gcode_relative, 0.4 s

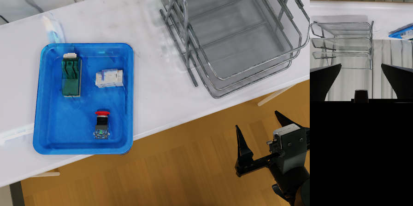R 298 -196 176, 94 1 -34, -2 100 -2, 86. L 248 253 249, 99 0 -15, -1 100 -3, 86. Camera 278 34 749, 22 -7 -97, -32 -95 0

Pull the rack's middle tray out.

T1 G91 G1 X31.6 Y32.3 Z-30.7 A0.1 B6.3 C-0.6 S85.6
